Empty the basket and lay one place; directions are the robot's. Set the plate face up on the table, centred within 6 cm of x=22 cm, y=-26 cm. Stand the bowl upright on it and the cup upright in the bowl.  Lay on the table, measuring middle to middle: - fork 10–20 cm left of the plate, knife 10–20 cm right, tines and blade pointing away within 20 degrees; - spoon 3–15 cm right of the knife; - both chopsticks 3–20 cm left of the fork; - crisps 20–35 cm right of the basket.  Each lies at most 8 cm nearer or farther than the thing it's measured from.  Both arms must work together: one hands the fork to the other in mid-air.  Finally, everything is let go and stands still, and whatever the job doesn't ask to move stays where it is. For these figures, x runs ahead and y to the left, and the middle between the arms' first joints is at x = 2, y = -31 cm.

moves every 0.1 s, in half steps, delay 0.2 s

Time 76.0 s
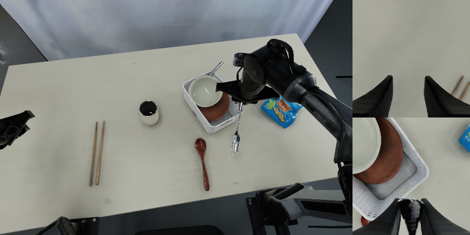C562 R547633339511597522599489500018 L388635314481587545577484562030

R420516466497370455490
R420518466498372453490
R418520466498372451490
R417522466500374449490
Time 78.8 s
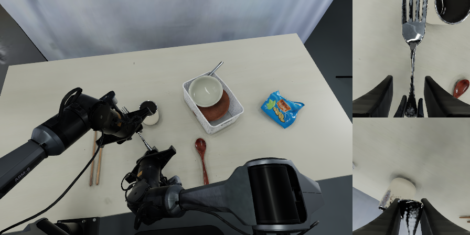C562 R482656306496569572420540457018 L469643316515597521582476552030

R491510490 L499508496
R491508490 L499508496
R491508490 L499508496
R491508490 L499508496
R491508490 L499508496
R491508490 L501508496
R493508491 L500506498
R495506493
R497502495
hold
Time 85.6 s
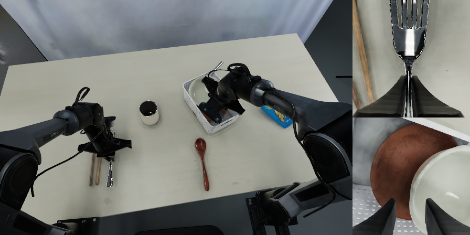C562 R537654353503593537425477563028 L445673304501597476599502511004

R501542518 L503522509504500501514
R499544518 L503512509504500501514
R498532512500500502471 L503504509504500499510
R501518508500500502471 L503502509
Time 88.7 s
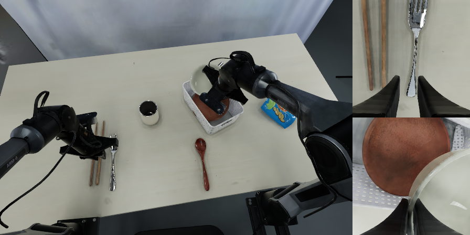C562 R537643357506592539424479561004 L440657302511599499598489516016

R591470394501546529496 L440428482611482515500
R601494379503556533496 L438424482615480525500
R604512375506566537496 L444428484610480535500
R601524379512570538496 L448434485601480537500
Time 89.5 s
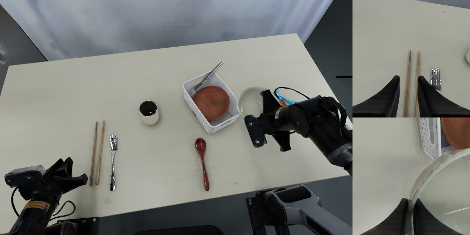C562 R567640322504593536475466591004 L423639294489544589598489517016

R526604478489546516496 L494482501509496506500
R508586501498526510496 L498486502508498503500
R499560516507510505496 L500488500506500501500
R498544522510506504496 L500490500
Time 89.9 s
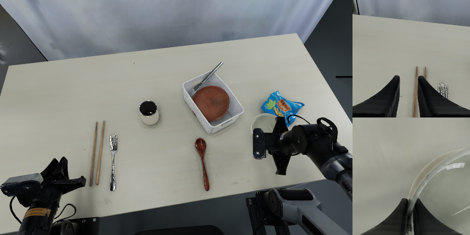C562 R575658311505597522510478597004 L421637294484533593598493519016

R499534520510504504496 L500492500
R499532516508504503496 L500492500
R500520514506504503496 L498490500
R500510514506504503496 L498490502
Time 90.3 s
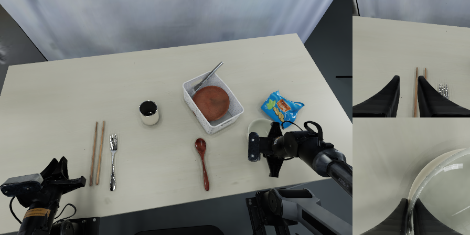C562 R574667311504597522512477597004 L421637294484533593598494519016

R502502514506504501496 L498488502
R500500512506504501496 L498488502
R500500510506504501496 L498488502
R501500508 L498488502
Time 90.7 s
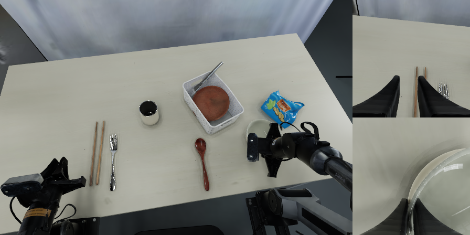C562 R574669312504597523513477596004 L421637294484533593598493519016

R500500510 L498488502
R501500508 L498488502
R499500508 L498488500
R499500508 L498490500
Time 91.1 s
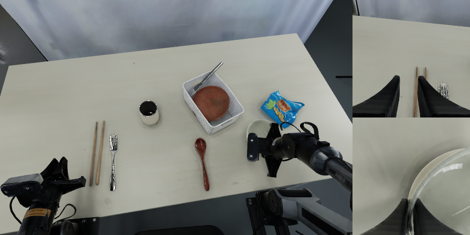C562 R574669312504597523514477596004 L421637294484533593598493519016

R499500508 L498488502
R501498508 L500488502
R501500508 L500490502
R499500508 L498490502
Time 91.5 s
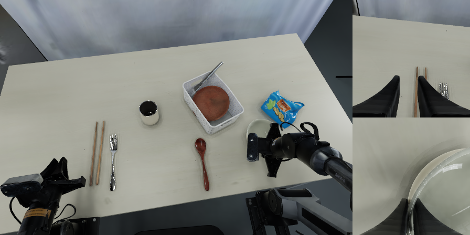C562 R574669312504597523514476596004 L421637294484533593598493519016

R499498508 L498490502
R499508508 L498488502
R501516508 L498488502
R501516508 L498488502
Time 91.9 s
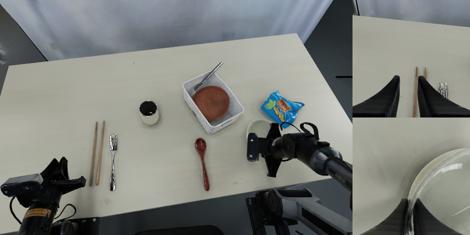C562 R574669312504597524514476596004 L421637294484533593598493519016

R500512502 L498488502
R500508498498502502520 L498488502
R501508496498502502520 L498488502
R499508494498502502514 L498490500
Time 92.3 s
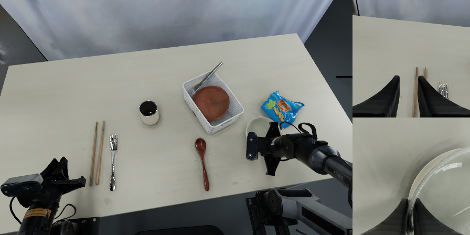C562 R574670314504596527514473595009 L421637294484532593598493519016

R501506496 L500490500
R501506496 L500490500
R501504496 L500490500
R499484492 L500490500
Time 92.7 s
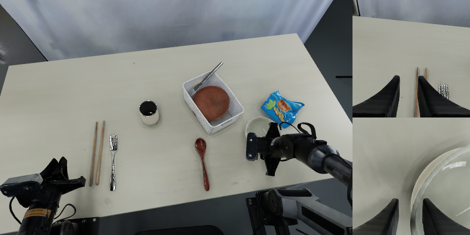C562 R574670314504596526514474596022 L421637294484532593598494519016

R498462486500500500500 L500490500
R492426487494494499500 L500490500
R484398489488488496500 L500490500
R457410539480464487500 L500490500
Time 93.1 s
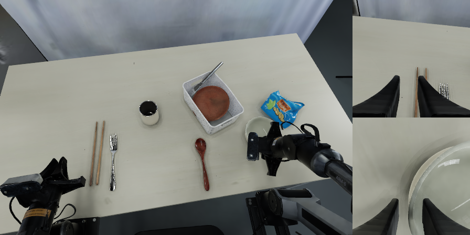C562 R575665313505596527513472595022 L421637294484532593598493519016

R435432584474442475500 L500490500
R423454623481434468505 L500490502
R423464635490436466505 L500490502
R423470635498446465500 L500490502
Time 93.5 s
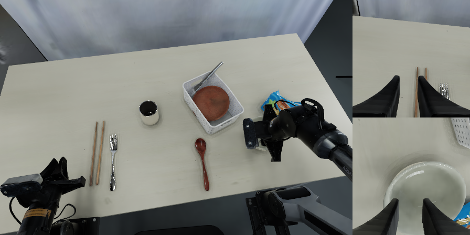C562 R567653322508598519490482598023 L421637294484532593598493519016

R424468637504452466500 L500490500
R426468638510460467500 L500492500
R426468638514464468500 L500492500
R426466638517470468505 L500492500
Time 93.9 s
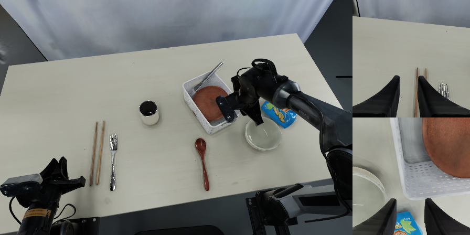C562 R552647349520595525455486588027 L421636294484532593598494519016

R426466640519474469505 L500492500
R432474637521480471505 L500492500
R441482634523484473500 L500492500
R474508597515490482500 L500494500
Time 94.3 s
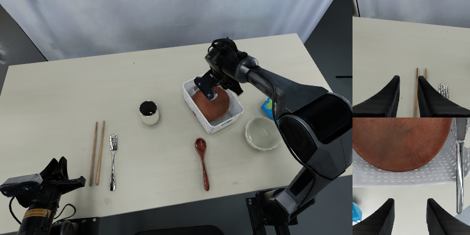C562 R538642373529587540439485577032 L421636294484532594598493519016

R502530563506496489500 L500494500
R513528529 L500496500
R513514516 L500496500
R506500511 L500496500
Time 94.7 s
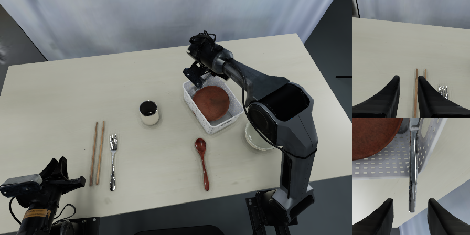C562 R534645384534582545434486574033 L421636294484531594598493519016

R505496509 L500496500
R503496509 L500496500
R503496509 L500496500
R503496509
R505496509
R505496509
R505496509
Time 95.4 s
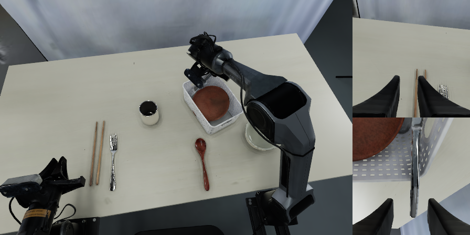C562 R535647385535582545434487574033 L421636294484531594598493519016

R503496509
R503498509
R503498507
R503500505
R503500505
R503500505
R503500505
R503500505
R503500505
hold
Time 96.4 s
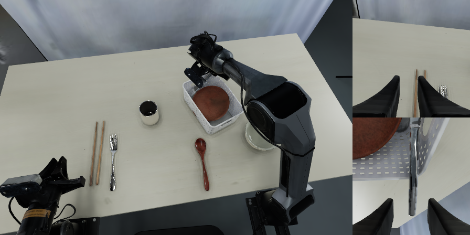C562 R535646385535582545434487574033 L421636294484531594598493519016

hold
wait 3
R504508511
R511518522502502498500
R514526527
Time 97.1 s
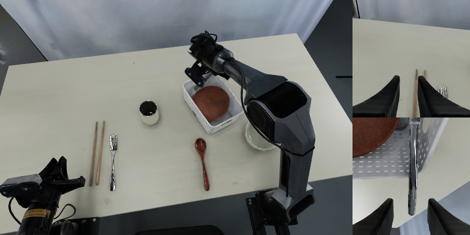C562 R536647386534582546434486574033 L421636294484531594598493519017

R516530525
R515528521
R513526518
R508516512502502502466
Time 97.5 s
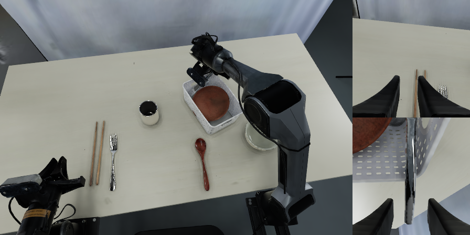C562 R538651390536581546434487574033 L421636294484531594598493519017

R503508505502504502466
R500502500502504500480
R498500498500502500490
R498500498500502500490
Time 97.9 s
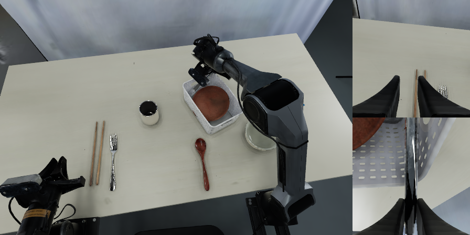C562 R539653392535581546434487574010 L421636294484531594598493519017

R498500498500502500490
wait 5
R507478497
R515452496
R522424491499500504490
R527400486497500506490
R520382475498498510490
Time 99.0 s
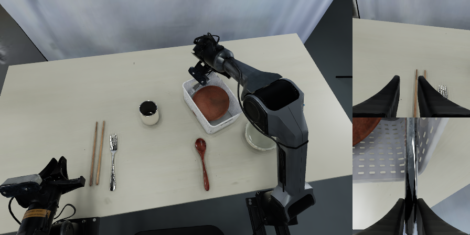C562 R540649392536581547434486574010 L421636294484531594598493519017

R512374465498496514490
R487386433505502521490
R467400405510510526490
R458458386511532530490
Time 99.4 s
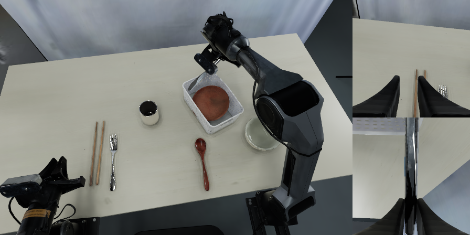C562 R542630388530583547435481574010 L421636294484531594598493519017

R452514376507548530490
R456554375505560533490
R464564376505566533490
R466560377506572537490
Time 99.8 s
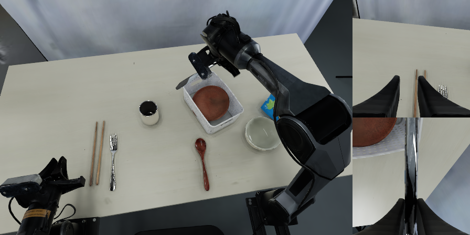C562 R535626372527584548452469582010 L421636294484531594598493519017

R466556379507576542490
R464556376505580543490
R463560372498584546490
R459562369495588544490
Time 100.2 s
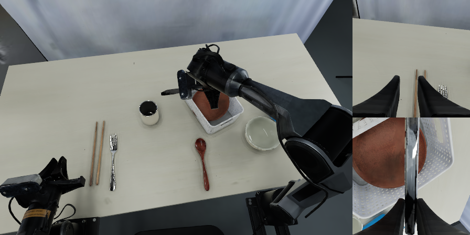C562 R528637351528588539500459591010 L421636294484531594598493519017

R458564365491592543490
R458564363486598536490
R461566360483600532490
R459566357482600521490
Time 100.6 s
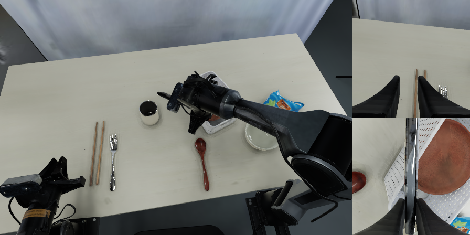C562 R522645334524593527546465581010 L421636294484531594598493519017

R460572351480600513490
R458578351482596509490
R460584349485592508490
R470594389491566507490
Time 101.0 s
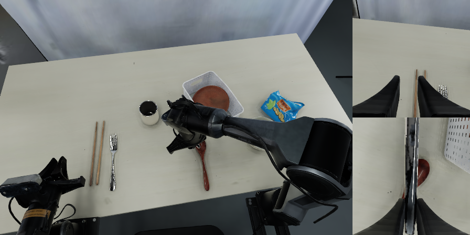C562 R515655312522597507586478546010 L421636294484531594598493519017

R480600428495542507490
R492586464497520504490
R499568484498508502490
R504538490
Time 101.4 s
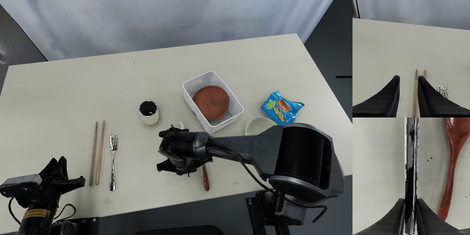C562 R510672295519598497597482514010 L421636294484531594598493519017

R506520491
R508508489
R508506489
R508506489
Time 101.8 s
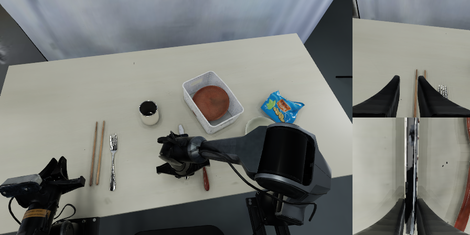C562 R510676295518598497598483513010 L421636294484531594598493519017

R508506489
R508506489
R508506489
R508504491
R505502495
hold
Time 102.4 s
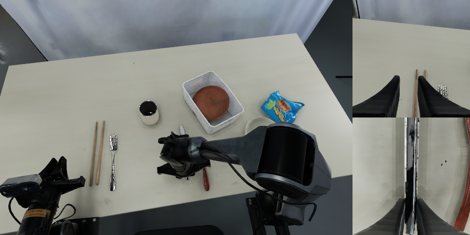C562 R510676294519598496598482512010 L421636294484531594598493519017

hold
hold
R500500498500500500514
R500500500500500500514
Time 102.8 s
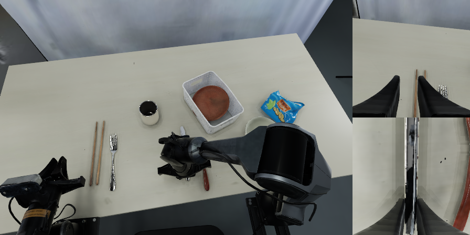C562 R511676294519598495598482512010 L421636294484531594598493519017

R500500500500500500511
hold
hold
hold
